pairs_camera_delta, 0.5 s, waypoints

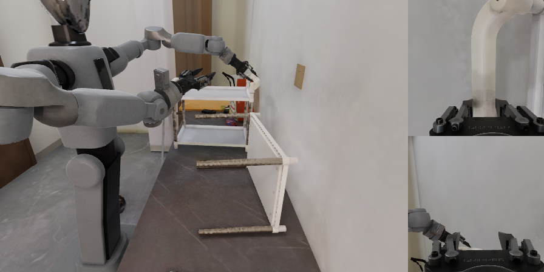R 12 -241 856, 61 -53 60, 80 38 -47, 58. L 297 -329 1329, 80 54 27, -60 70 38, 32. Camera 646, 0 -91 -41

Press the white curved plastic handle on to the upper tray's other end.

R: position x=+0 y=+0 z=+0 grip=+1 | L: position x=-1 y=+12 z=+4 rotation rx=-0.4 ry=+0.6 rz=-0.3 grip=-32
